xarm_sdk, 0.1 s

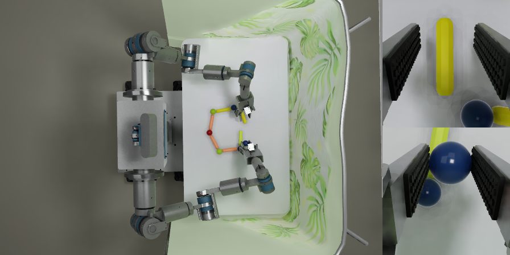R 504 -64 82, -4 34 -94, 99 14 1, 33. L 504 77 65, 15 -45 -88, -95 -32 0, 44. Camera 163 26 1991, 2 0 -100, 100 -2 2
right.set_servo_cartesian([504.4, -64.2, 81.5, 179.4, -19.9, 98.0])
right.set_gripper_position(301)
left.set_servo_cartesian([503.9, 77.4, 65.1, 179.9, -28.2, -71.4])
left.set_gripper_position(397)

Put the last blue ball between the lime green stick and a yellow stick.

right.set_servo_cartesian([505.5, -66.4, 81.5, 179.5, -20.0, 97.9])
right.set_gripper_position(205)
left.set_servo_cartesian([501.2, 86.1, 54.2, 180.1, -28.2, -71.5])
left.set_gripper_position(323)
